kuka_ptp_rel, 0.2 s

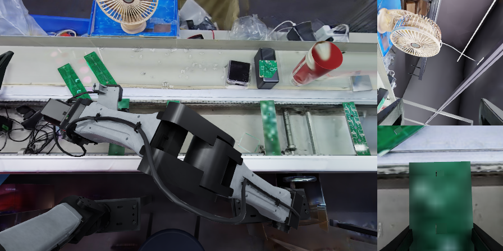R joints 65 142 111 -49 29 66, 286 197 113, 50 -6 -86, -6 -100 3, 47. L joints 48 81 53 0 79 -81, 334 354 390, 84 -54 -9, 24 22 95, 64. Camera 65 10 684, 30 -5 -95, -5 -100 3

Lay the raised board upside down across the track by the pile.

R: PTP_REL {A1 -0.02, A2 0.08, A3 0.18, A4 -0.07, A5 -0.03, A6 -0.02}
R: GRIP(35.6)
L: GRIP(64.8)
